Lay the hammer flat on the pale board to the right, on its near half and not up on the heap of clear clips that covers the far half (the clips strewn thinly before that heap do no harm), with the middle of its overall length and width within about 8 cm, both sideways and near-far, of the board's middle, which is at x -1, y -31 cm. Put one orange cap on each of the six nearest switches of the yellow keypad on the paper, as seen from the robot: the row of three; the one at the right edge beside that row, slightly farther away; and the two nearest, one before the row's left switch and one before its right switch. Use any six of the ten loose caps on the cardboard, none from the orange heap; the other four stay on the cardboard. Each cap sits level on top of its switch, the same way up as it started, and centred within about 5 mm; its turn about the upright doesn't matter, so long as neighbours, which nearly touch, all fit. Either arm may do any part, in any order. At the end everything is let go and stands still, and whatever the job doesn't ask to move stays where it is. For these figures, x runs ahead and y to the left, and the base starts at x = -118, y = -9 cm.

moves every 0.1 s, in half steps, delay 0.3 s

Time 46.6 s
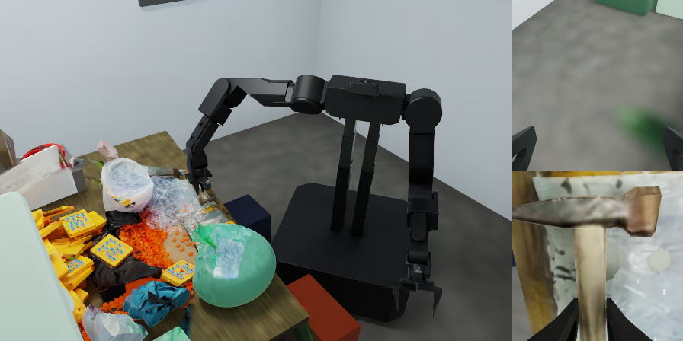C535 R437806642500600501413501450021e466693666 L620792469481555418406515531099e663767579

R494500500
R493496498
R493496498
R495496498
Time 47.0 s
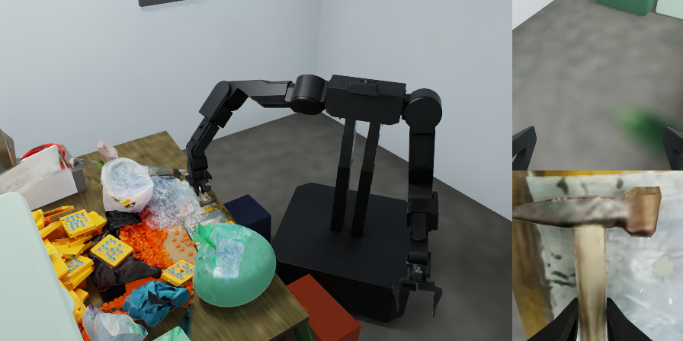C535 R437808642500600501413501451021e466695667 L620792469481555418406515531099e663767579

R495496498
R495498498
hold
R497498497
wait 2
R501500502500500500514
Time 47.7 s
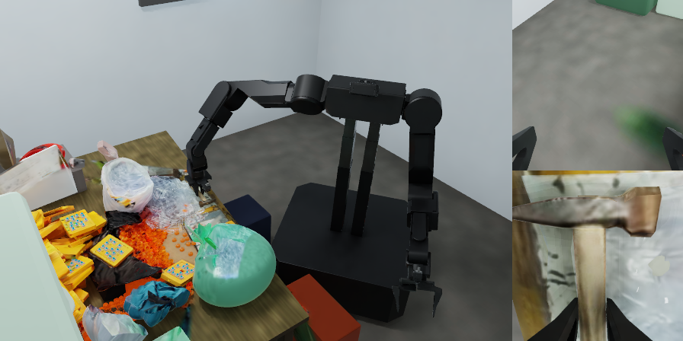C535 R436808642500600501413500450021e466695667 L620792469481555418406515531099e663767579

R501500502500500500513
R501500502500500500511
hold
hold
hold
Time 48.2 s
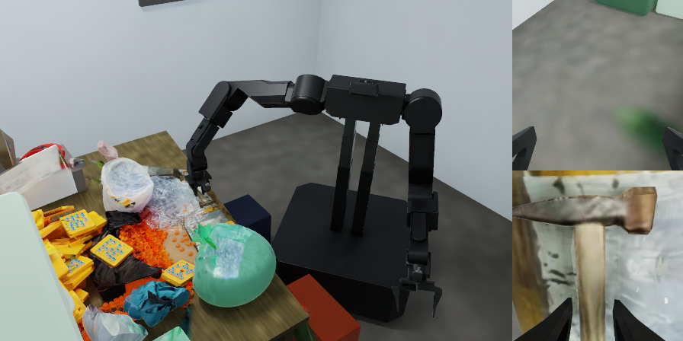C535 R436808641500600501413500450032e466695667 L620792469481555418406515531099e663767579

hold
R500472500
R500444500
R501424485502504499500
R505422460499512498500
R513452439497522499500
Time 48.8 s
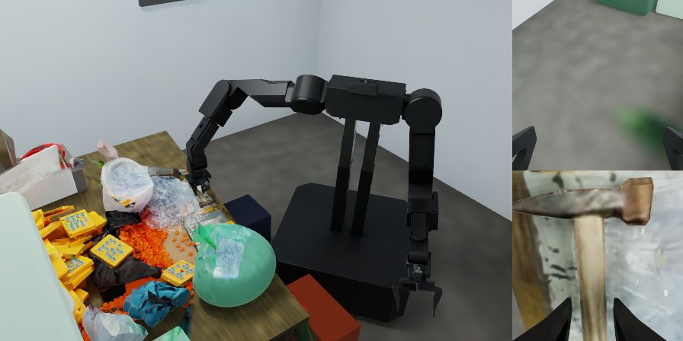C535 R436805643500600501412500453033e466692667 L620792469481555418406515531099e663767579

R516478431497530499500
R517492420495530498500
R514496419496530499500
R514498423497530499500
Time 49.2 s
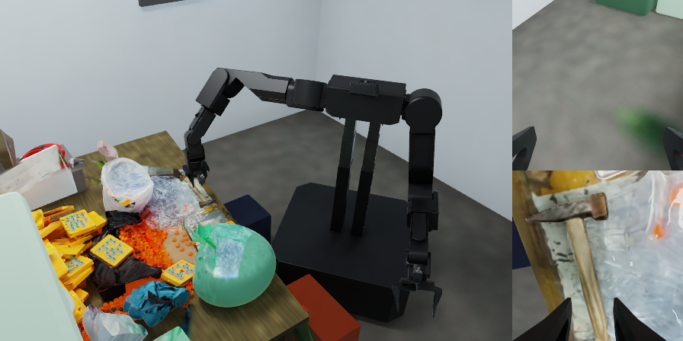C535 R435793638499600503405500468033e464681664 L620792469481555418406515531099e663767579

R520498423497530497500
R520500423497532497500
R529506424494534496500
R525508426494534496500
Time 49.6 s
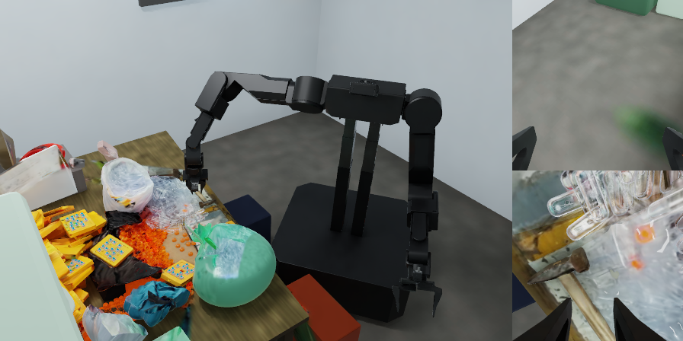C535 R435792622497600503400497496033e463685661 L620792469481555418406515531099e663767579

R521504421492534494500
R509504416492534496500
R504508420494534496500
R496510421493536498500
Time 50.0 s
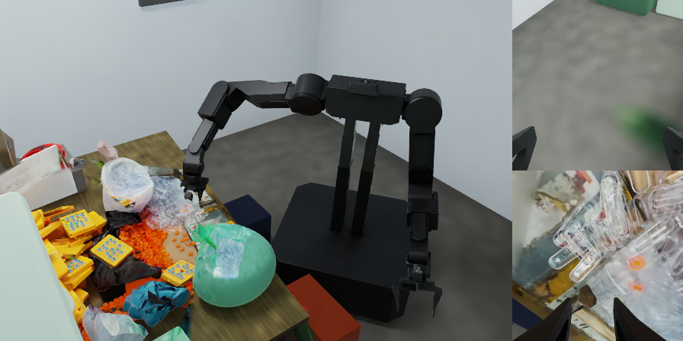C535 R436793611498600504402497520033e464695662 L620792469481555418406515531099e663767579

R487510432495536498500
R482510436497536499500
R480512435497536499500
R485512431497536497500
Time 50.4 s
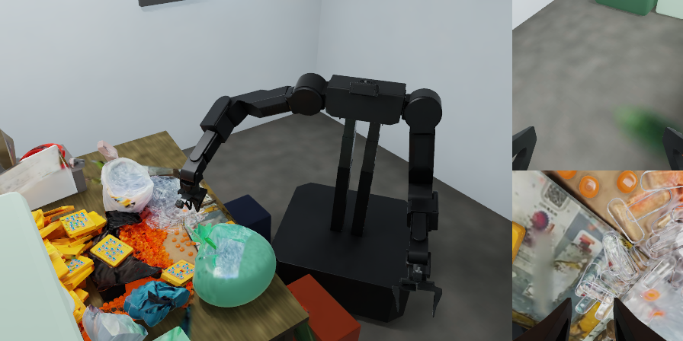C535 R436794595500600501412500548033e467710657 L620792469481555418406515531099e663767579

R484512434499538498500
R484514434497532499500
R486514439497526497500e498518433
R490514459501520496500e496504444
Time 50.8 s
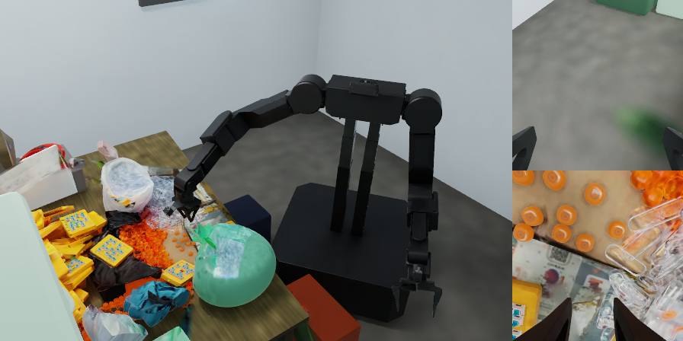C535 R431795584499600501426499568033e468719648 L620792469481555418406515531099e663767579

R492518475501510497500
R497526484
R504532488
R502524487
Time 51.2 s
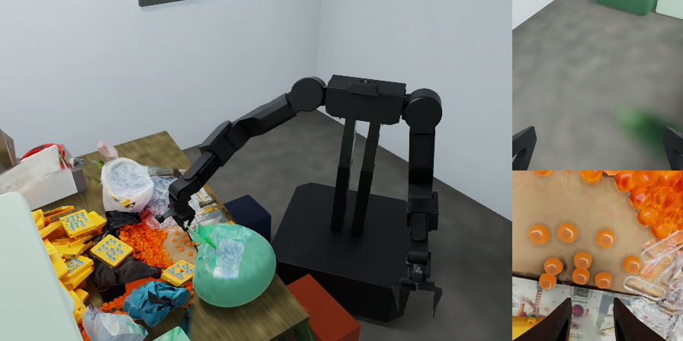C535 R428797574500600500439500579033e468723636 L620792469481555418406515531099e663767579

R500516487
R500514487
R501510491
R504512492e495494487
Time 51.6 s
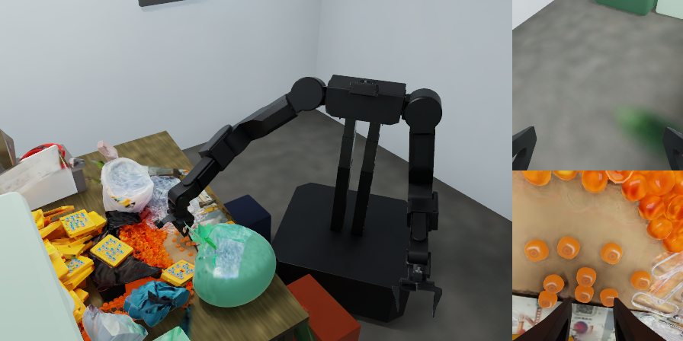C535 R427802572500600500440500580033e468725632 L620792469481555418406515531099e663767579

R504512494e496492489
R502510499
R497504499
R499500496
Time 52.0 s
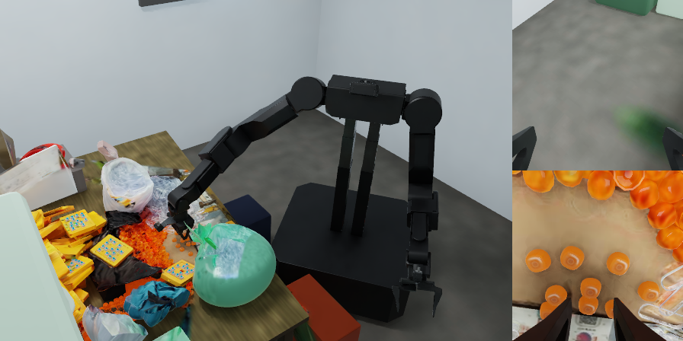C535 R428805571501600500439501580033e469725630 L620792469481555418406515531099e663767579

R500496494
R501496496
R501496496
R501498496
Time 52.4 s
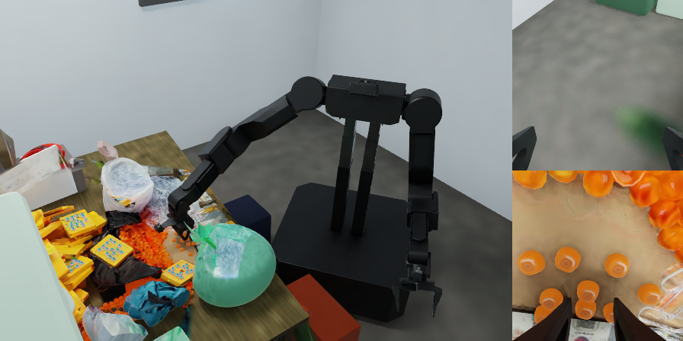C535 R427806571500600501440500580033e468725629 L620792469481555418406515531099e663767579

R501498496
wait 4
R500506500500500500495
R499512496500500500495
R501510496
R504512494
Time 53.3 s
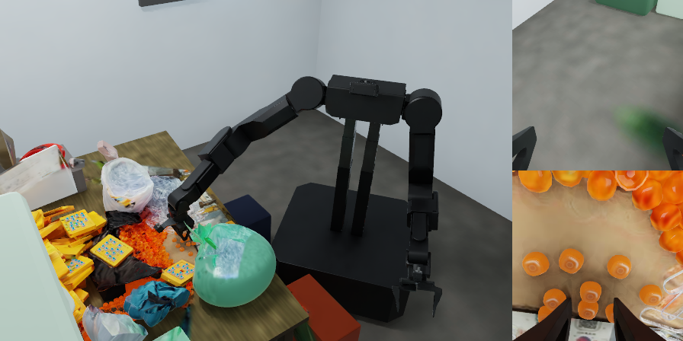C535 R427805571500600500440500580031e468725628 L620792469481555418406515531099e663767579

R505514496
R504512499
R503506497
R503502497
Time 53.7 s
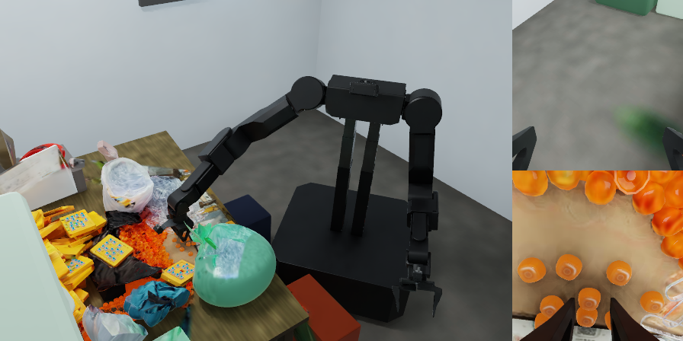C535 R427807571500600500440500580027e469726627 L620792469481555418406515531099e663767579

R502500495
R502500495
R502502495
R503502497
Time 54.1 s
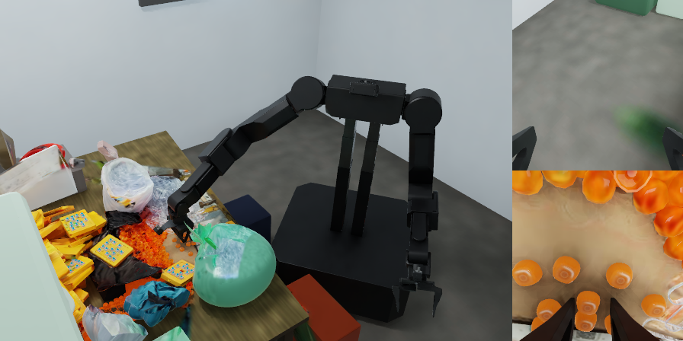C535 R427808571501600500440500580027e469726627 L620792469481555418406515531099e663767579

hold
hold
hold
R500500500500500500486
R500500500501500502486
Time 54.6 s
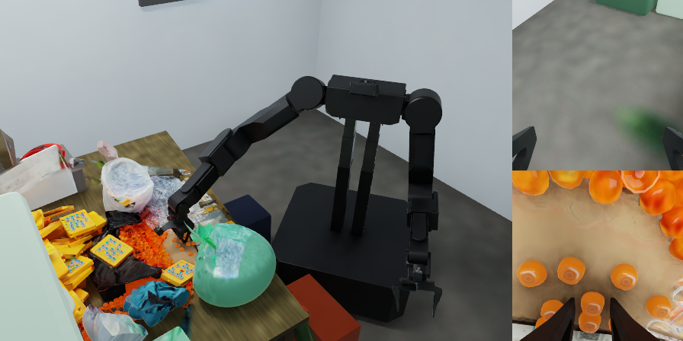C535 R427808570501600500440501580027e469726627 L620792469481555418406515531099e663767579

R500500500500500500493
hold
hold
hold
hold
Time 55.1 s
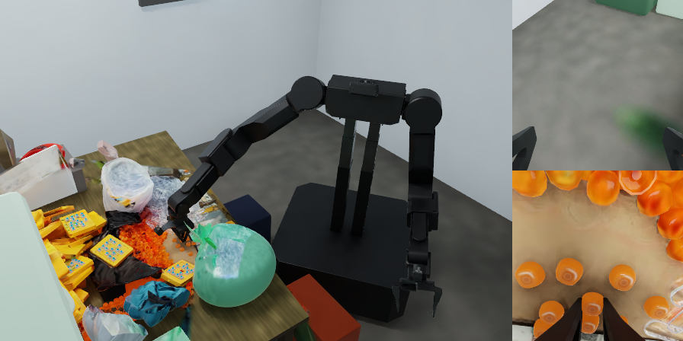C535 R427808570500600500440500580016e469726627 L620792469481555418406515531099e663767579

hold
R503474501
R505448502
R528442497
R547450507498500505500
R563466506
R573474498497494499500
R570474499
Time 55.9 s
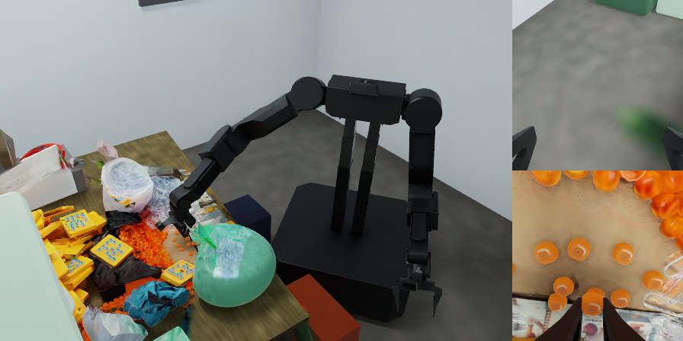C535 R430802571500600501442499582016e468725631 L620792469481555418406515531099e663767579

R572478505496498501500e496486531
R574482506e496486527
R573482509501496502500
R579486509
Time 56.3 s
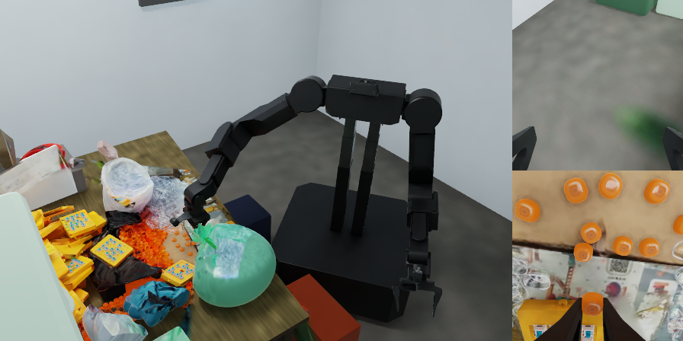C535 R444799572501600501444500583016e469725639 L620792469481555418406515531099e663767579

R583490507500496500500
R578490507
R575492502497496499500
R559494505e499496503
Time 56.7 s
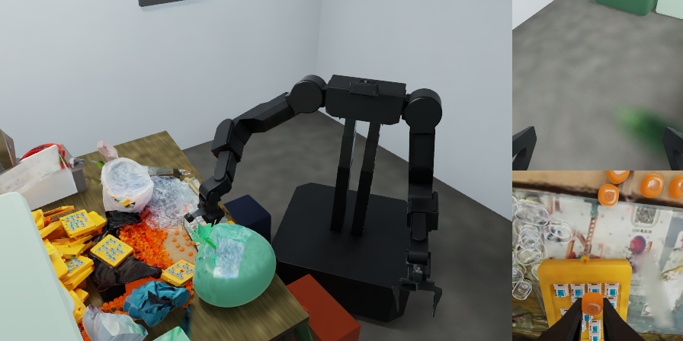C535 R458796574500600501446499584016e469725643 L620792469481555418406515531099e663767579

R546506505e497496499
R534510505
R520508504
R520508504
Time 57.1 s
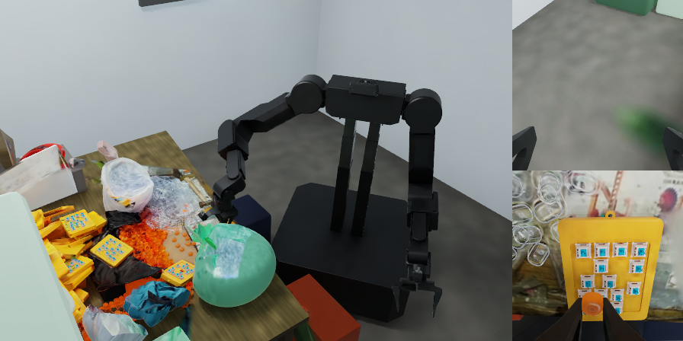C535 R471797575501600501445500584016e471726643 L620792469481555418406515531099e663767579

R523510507
R522510507
R513510506
R508514504
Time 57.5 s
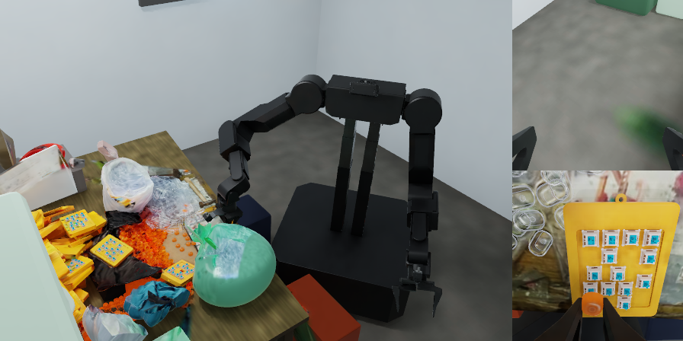C535 R473798575500600501446499584016e471727643 L620792469481555418406515531099e663767579

R506516504
R504512507
R501510508
R497506510
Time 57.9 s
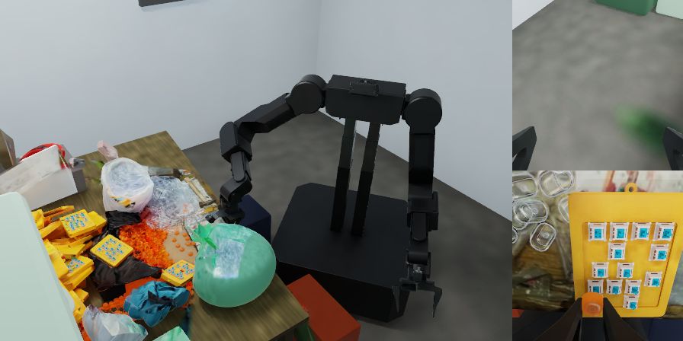C535 R475799575500600500445500583016e472729643 L620792469481555418406515531099e663767579

R499506509
R498504507
R499504509
R500504506
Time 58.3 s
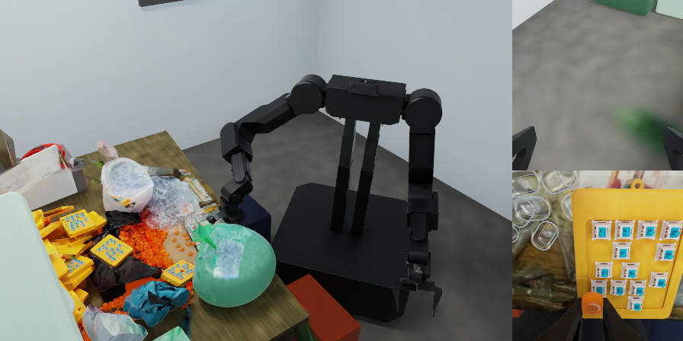C535 R476800575500600500445500583016e472729643 L620792469481555418406515531099e663767579

R499502504
hold
hold
R498506501
R498512501
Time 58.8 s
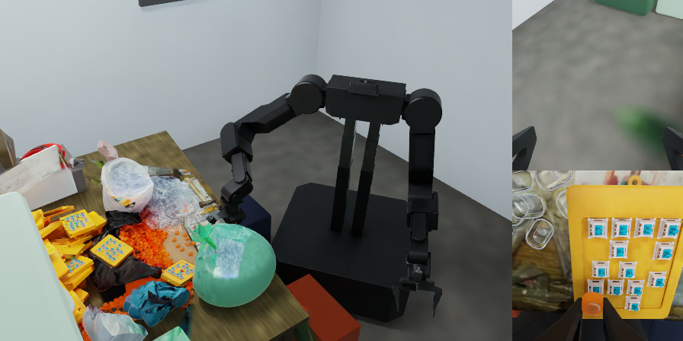C535 R476801575500600501445500583016e472729643 L620792469481555418406515531099e663767579

R501516502
R503516501
R501508502
hold
hold
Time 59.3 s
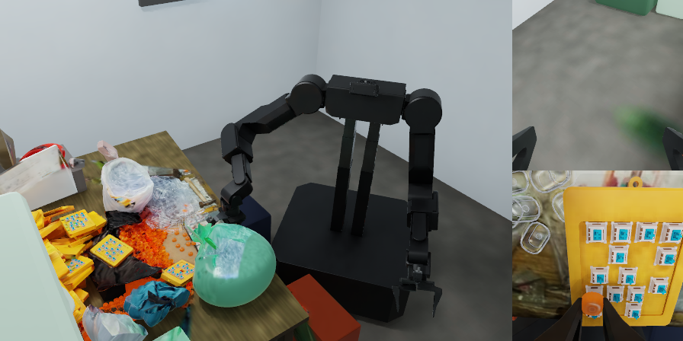C535 R475803575500600501444500583016e473730643 L620792469481555418406515531099e663767579

hold
hold
R499500498500502500515
R501500497500502500515
R501500497500502500509
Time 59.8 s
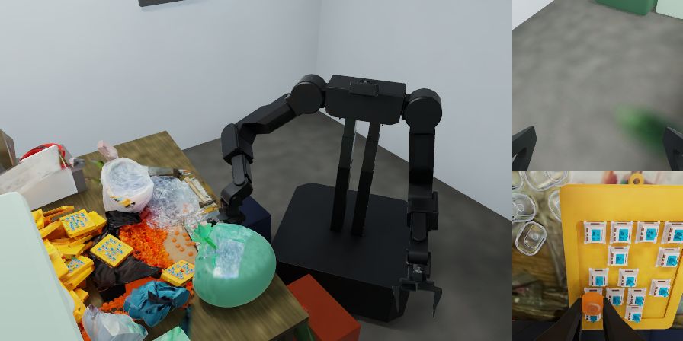C535 R476804576500600501444499583016e473731643 L620792469481555418406515531099e663767579

hold
R499498496
R499498496
R495474498
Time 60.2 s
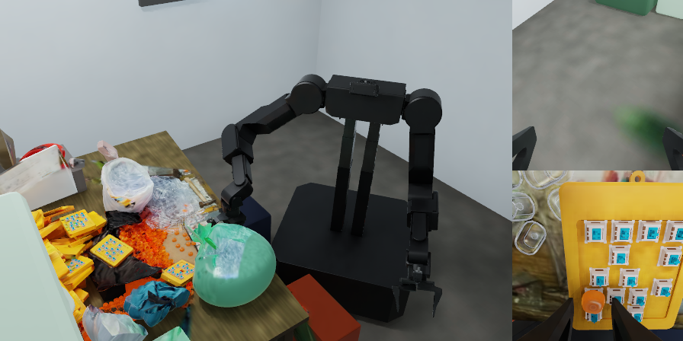C535 R476804576500600501445499583029e473731643 L620792469481555418406515531099e663767579

R489452498
R459454485
R431464471495498504500
R428480476
R419490486
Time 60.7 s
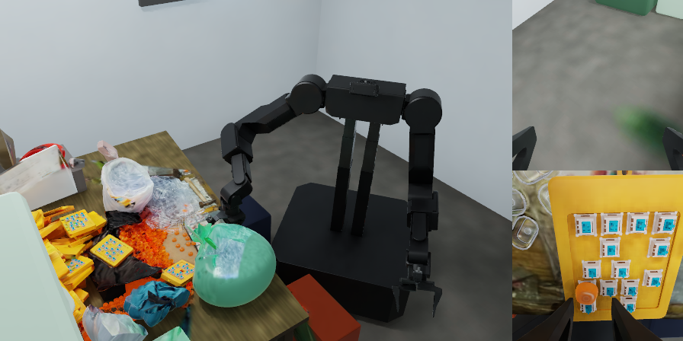C535 R475801576501600503446498584029e472730643 L620792469481555418406515531099e663767579

R416492484
R414492483499506503500
R414496483500508500500
R417496486500508500500
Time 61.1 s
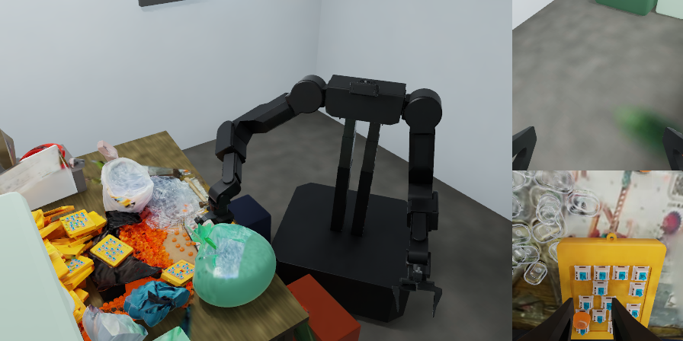C535 R463799572501600501444499583029e470726640 L620792469481555418406515531099e663767579

R426496487501508502500
R449498494e488480477
R465510495e492486477
R471514495
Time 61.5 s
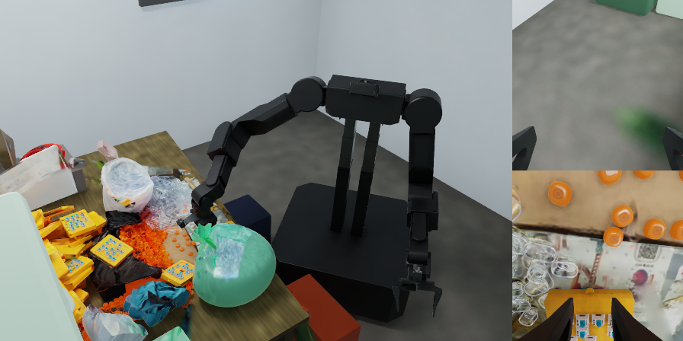C535 R446798567500600500446500584029e468723635 L620792469481555418406515531099e663767579

R470512498
R481512494
R489510491
R489508493
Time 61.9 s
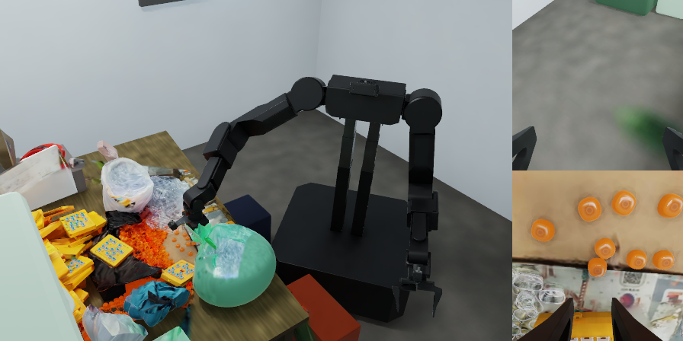C535 R441801567500600501447499585029e467722632 L620792469481555418406515531099e663767579

R492508494
R496510495
R499512496
R499506496
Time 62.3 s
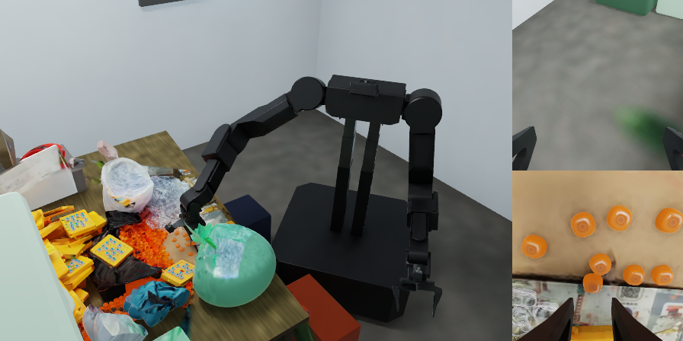C535 R439803567500600501447499585029e467723629 L620792469481555418406515531099e663767579

R499500496
R498496494
R498496494
R498496494
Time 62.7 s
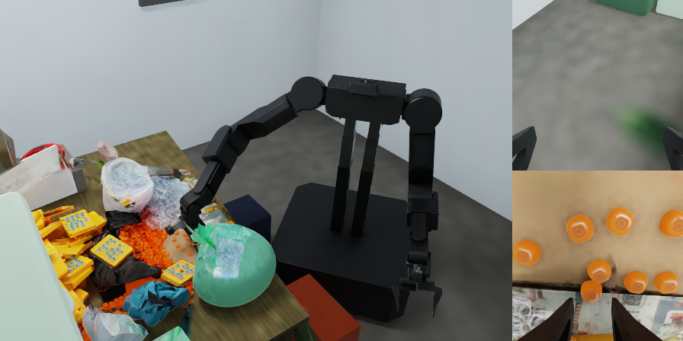C535 R439806567501600501448499585029e468724628 L620792469481555418406515531099e663767579

R498496494
R498496494
hold
hold
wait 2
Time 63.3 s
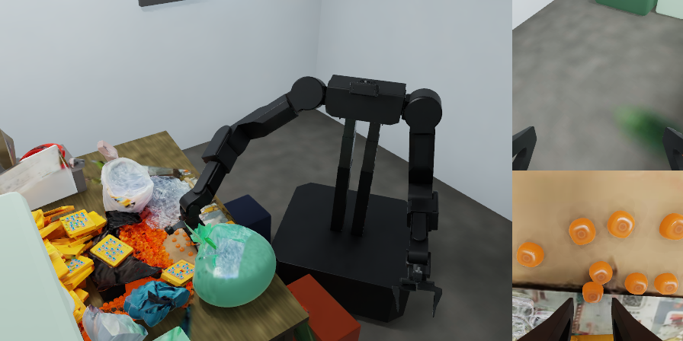C535 R438805566500600501447499585029e468724628 L620792469481555418406515531099e663767579

R500504500
R501510502
R501510502
R501512504
R499514503
R499512503
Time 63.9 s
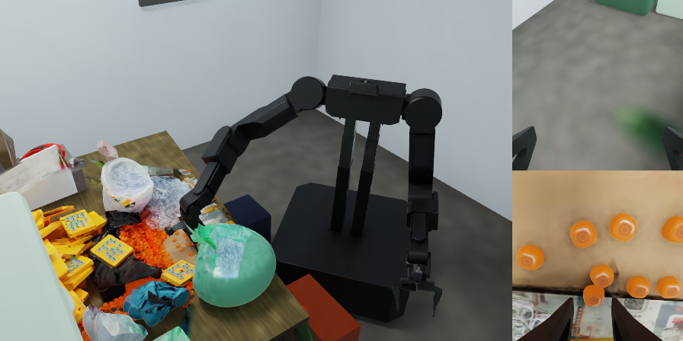C535 R438806566500600501447500585029e468725628 L620792469481555418406515531099e663767579

R501506502
hold
hold
hold
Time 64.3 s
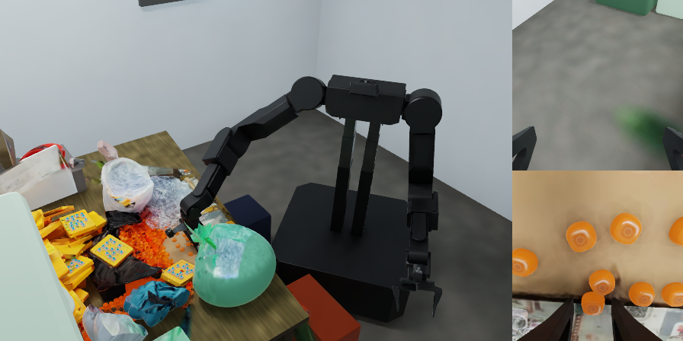C535 R439809566501600501447499585029e469726627 L620792469481555418406515531099e663767579

R498498501500500500484
R498498501500500500484
R498498501500500500492
hold
hold
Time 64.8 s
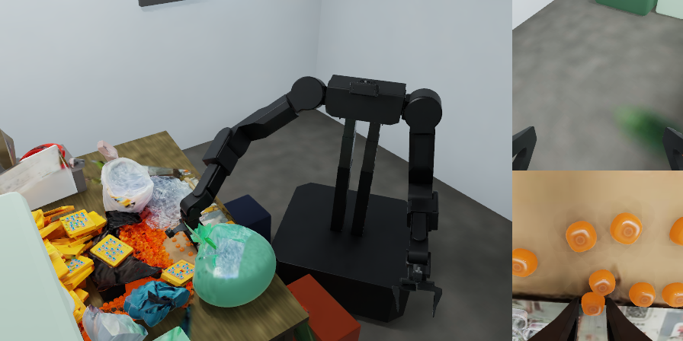C535 R439809566501600501447499585016e469726627 L620792469481555418406515531099e663767579

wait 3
R501476502
R503452501
R527444505
R553452512
R563472512497492497500
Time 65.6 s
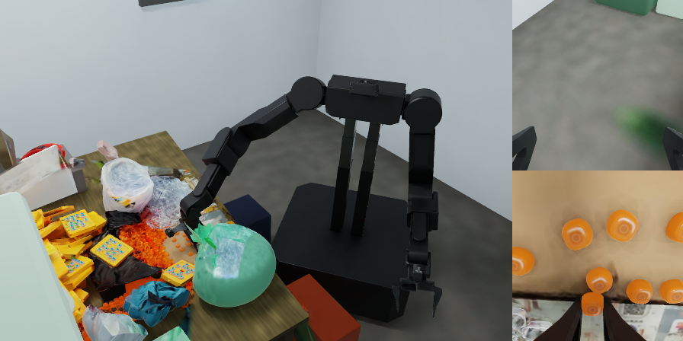C535 R439807567501600502448499586016e468725628 L620792469481555418406515531099e663767579

R572486513496492495500
R574484517
R575488521
R580488517497494497500
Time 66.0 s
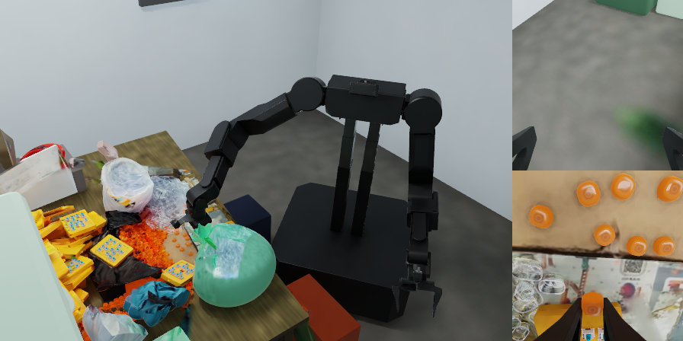C535 R447799569500600501448499586016e467722635 L620792469481555418406515531099e663767579

R579486520
R577488520497494497500
R577488520499494496500
R572488518
